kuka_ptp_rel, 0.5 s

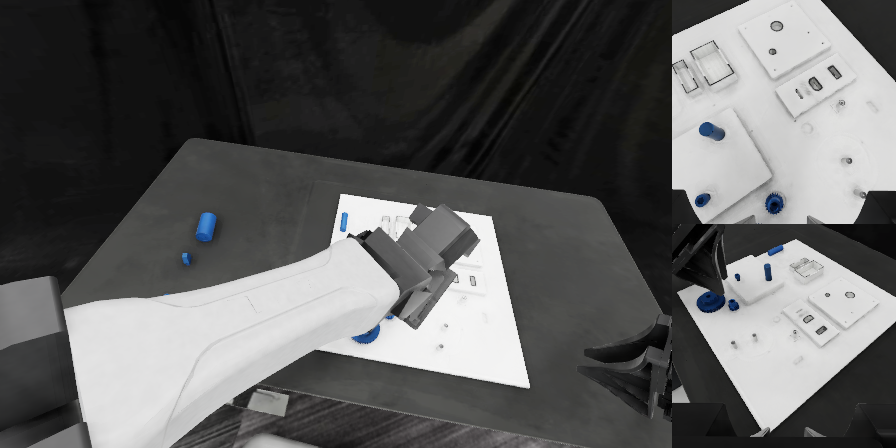R joints -38 94 67 -65 -54 -91, 287 -334 116, 48 64 -59, 79 -61 -2, 30. L joints -43 112 85 -30 -5 -9, 341 -63 83, 46 -32 -83, -54 -84 2, 43. Camera 128 34 548, 61 6 -79, 17 -98 5

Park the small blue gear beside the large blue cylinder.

L: PTP_REL {A1 -0.21, A2 0.23, A3 0.49, A4 -0.48, A5 0.00, A6 0.15}
L: GRIP(44.3)
